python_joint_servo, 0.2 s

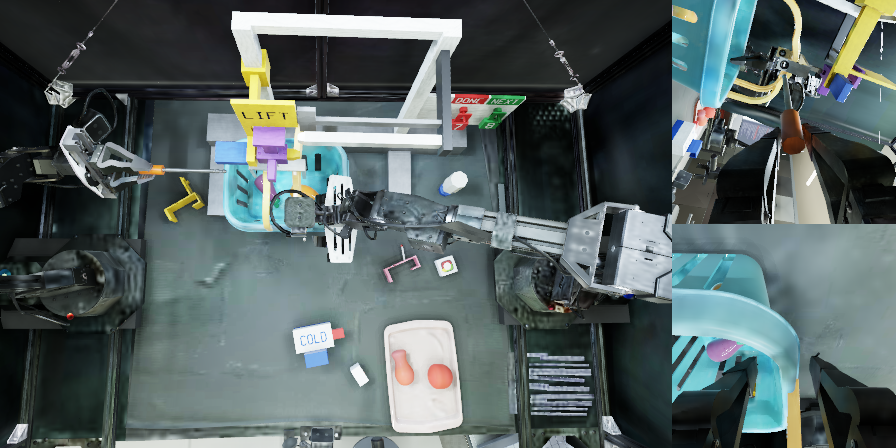R joints -16 12 14 11 34 -23, 109 8 126, 2 50 -87, -100 0 -2, 41. L joints 103 -2 60 -78 96 37, 193 309 206, -2 -100 1, 38 0 92, 16. Camera 1 -1 899, 14 -3 -99, 0 -100 3
right.servo_j([-0.286, 0.208, 0.248, 0.195, 0.595, -0.402])
right.gripper.move(0.041)
left.servo_j([1.798, -0.036, 1.046, -1.364, 1.682, 0.638])
left.gripper.move(0.016)

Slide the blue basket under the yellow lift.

right.servo_j([-0.282, 0.217, 0.239, 0.201, 0.599, -0.399])
left.gripper.move(0.000)
